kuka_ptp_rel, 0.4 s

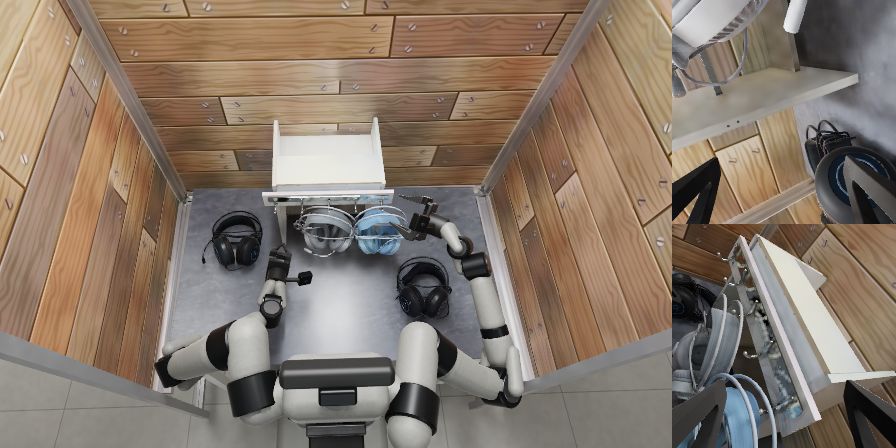R joints 16 56 32 -136 29 -1 -53, 462 -179 440, 54 81 -20, 72 -32 62, 74. L joints -9 53 -56 -117 -58 47 -3, 464 167 159, 92 -3 -40, -38 21 -90, 79. Camera -105 16 1394, 48 -2 -88, -2 -100 2

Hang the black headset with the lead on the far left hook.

R: GRIP(74.3)
L: PTP_REL {A1 3.78, A2 1.60, A3 6.43, A4 -4.30, A5 11.57, A6 -0.14, A7 1.18}
L: GRIP(80.3)
